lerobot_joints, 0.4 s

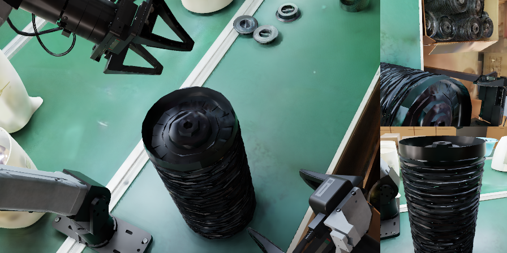R joints 81 95 42 50 7 0, 94 70 208, 28 96 -5, 96 -28 1, 98. L joints -5 65 86 -85 41 -20, 195 272 314, 27 -67 -69, -2 -72 70, 98. Camera -114 -41 706, 43 45 -78, 48 -85 -22
{"right_j1.pos": 81.1, "right_j2.pos": 94.6, "right_j3.pos": 42.2, "right_j4.pos": 49.7, "right_j5.pos": 7.2, "right_j6.pos": -0.1, "right_grip.pos": 100, "left_j1.pos": -4.9, "left_j2.pos": 65.1, "left_j3.pos": 85.7, "left_j4.pos": -84.8, "left_j5.pos": 40.7, "left_j6.pos": -19.7, "left_grip.pos": 100}

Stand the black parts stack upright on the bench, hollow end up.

{"right_j1.pos": 81.3, "right_j2.pos": 95.1, "right_j3.pos": 42.4, "right_j4.pos": 49.0, "right_j5.pos": 7.6, "right_j6.pos": 0.2, "right_grip.pos": 100, "left_j1.pos": -4.9, "left_j2.pos": 65.1, "left_j3.pos": 85.8, "left_j4.pos": -84.8, "left_j5.pos": 40.7, "left_j6.pos": -19.7, "left_grip.pos": 100}
